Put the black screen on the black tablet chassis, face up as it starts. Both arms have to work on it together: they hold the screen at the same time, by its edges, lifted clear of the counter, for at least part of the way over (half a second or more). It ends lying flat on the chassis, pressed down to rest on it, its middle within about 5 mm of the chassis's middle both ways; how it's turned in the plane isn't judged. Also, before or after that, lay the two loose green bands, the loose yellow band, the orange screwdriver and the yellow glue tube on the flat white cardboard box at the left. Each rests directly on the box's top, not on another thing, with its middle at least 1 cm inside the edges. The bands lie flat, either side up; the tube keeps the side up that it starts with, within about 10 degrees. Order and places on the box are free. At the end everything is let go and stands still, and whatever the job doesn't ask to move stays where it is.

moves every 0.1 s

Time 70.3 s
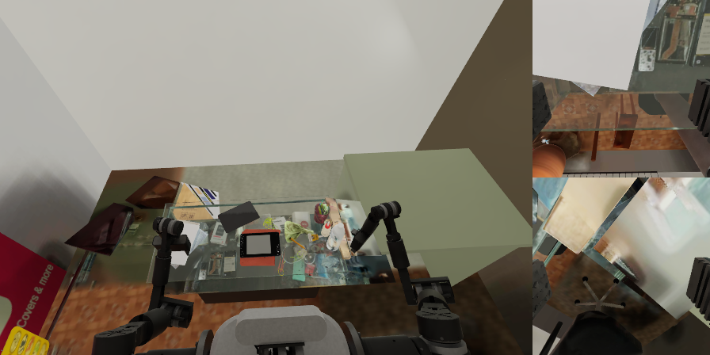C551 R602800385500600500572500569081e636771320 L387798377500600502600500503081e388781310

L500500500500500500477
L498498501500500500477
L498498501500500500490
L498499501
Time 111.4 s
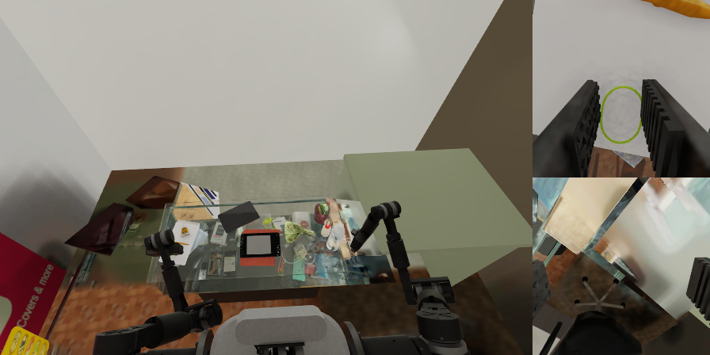C551 R602800385500600500572500569081e636771320 L374812384498596528600500507024e418783301

L500506500e484508491
L500505499e479509490
L497503498500501501514
L498501499500500500511
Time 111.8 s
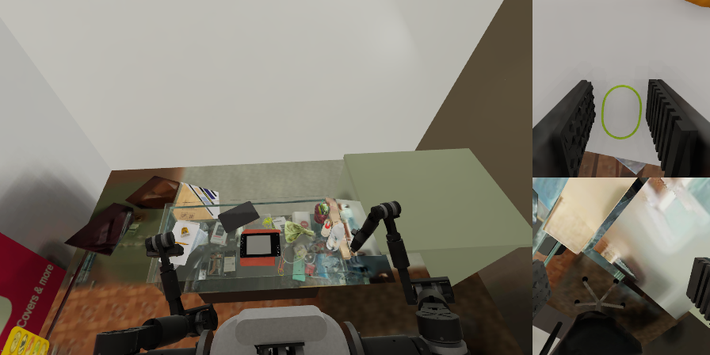C551 R602800385500600500572500569081e636771320 L374814383498596527600499507033e413786299

hold
hold
hold
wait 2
L500494500
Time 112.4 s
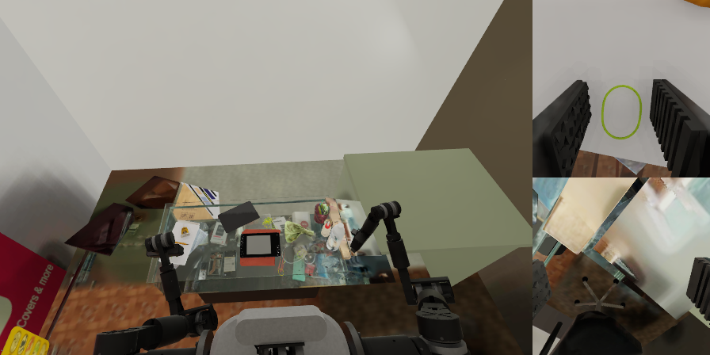C551 R602800385500600500572500569081e636771320 L374814383499596527600499507035e413786299

L500488500
L500485501500500500509
L500485501500500501509e483502503
L500485502e480502502
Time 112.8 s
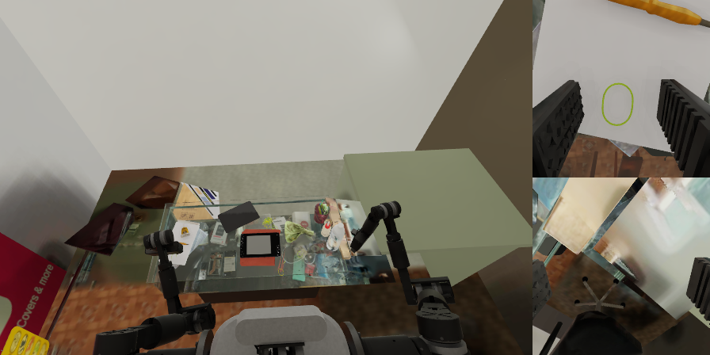C551 R602800385500600500572500569081e636771320 L375808384498596527600499508043e411785301

L497491501
L499497500
hold
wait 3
L505500505501502499500e500500501
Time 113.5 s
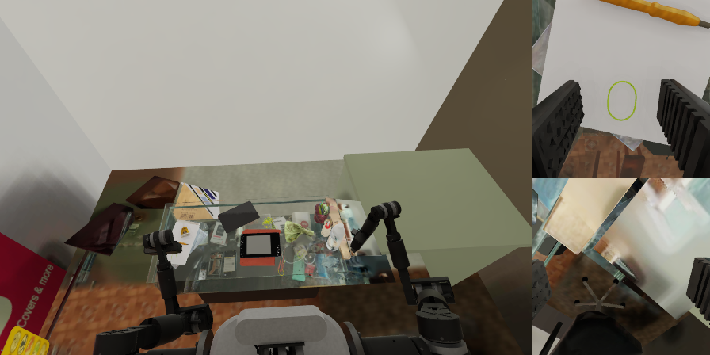C551 R602800385500600500572500569081e636771320 L374807384498596527600500507043e408785301

L520499516502506499500e502498504
L541497529504511499500e505496508
L565495539505517498500e507494511
L587494544506521497500e509492515
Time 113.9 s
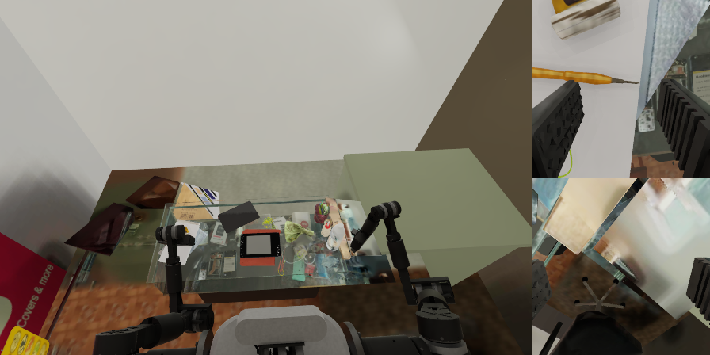C551 R602800385500600500572500569081e636771320 L394806397506594533599498488043e410784304

L605492544506525496500e511489518
L621490536506528496500e514487520
L632489525507529496500e516486521
L639491509506530496500e517485520
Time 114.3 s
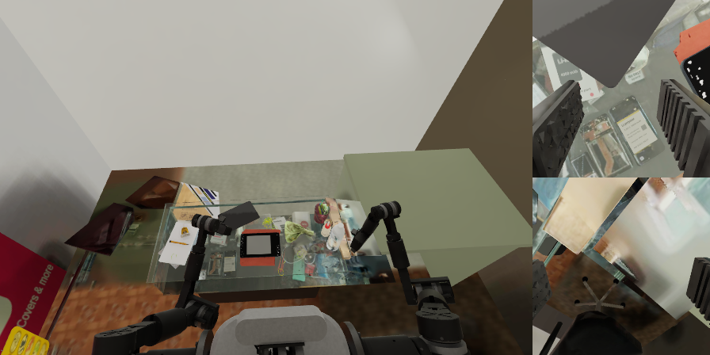C551 R602800385500600500572500569081e636771320 L445802413526590536586495450043e415779312

L639494493505529497500e518483521
L633498479504528499500e519482520
L622503466503527500500e520481519
L607507458502524500500e519481516
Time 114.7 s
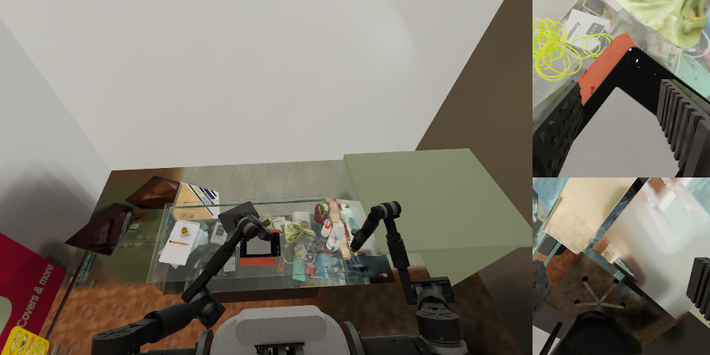C551 R602800385500600500572500569081e636771320 L499803405542587527560496420043e422771320

L590512454502521501500e518482514
L573515455502519502500e517484512
L556516459501516503500e515485510
L541515466501512503500e513487508
